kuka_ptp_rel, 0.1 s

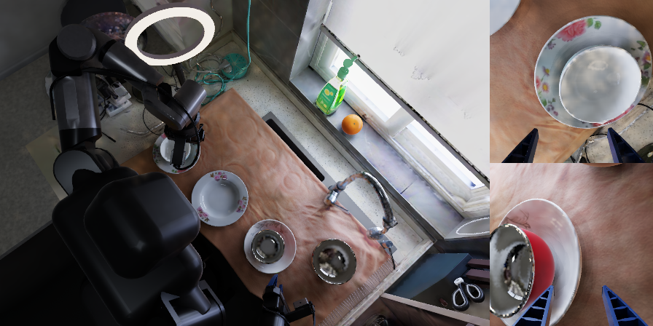R joints 52 -41 -30 -137 95 -50 96, 201 -313 70, 56 37 -74, -18 -82 -54, 40. L joints -105 81 -94 -131 -76 -79 -24, 248 237 160, -12 11 -99, -70 70 16, 56. Camera 167 -181 1129, 19 23 -96, 78 -63 0

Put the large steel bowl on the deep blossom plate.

R: GRIP(39.8)
L: PTP_REL {A1 0.15, A2 -0.01, A3 -0.22, A4 -0.10, A5 -0.12, A6 0.24, A7 -0.01}
L: GRIP(59.7)
